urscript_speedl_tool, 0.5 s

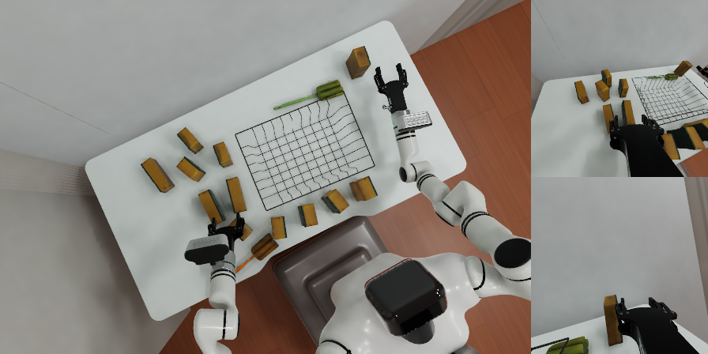R 379 1114 425, -21 1 98, 97 12 21, 62. L -111 1030 -35, -5 78 62, 98 -9 20, 62. Camera 1225, 0 100 8, 100 0 0

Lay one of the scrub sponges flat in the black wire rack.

speedl(in_tool([0.000, 0.000, 0.000, 0.00, 0.00, 0.00]), a=5) # right
rq_move(0) # right
speedl(in_tool([-0.038, 0.100, -0.012, 0.06, -0.71, 0.11]), a=5) # left
rq_move(0) # left
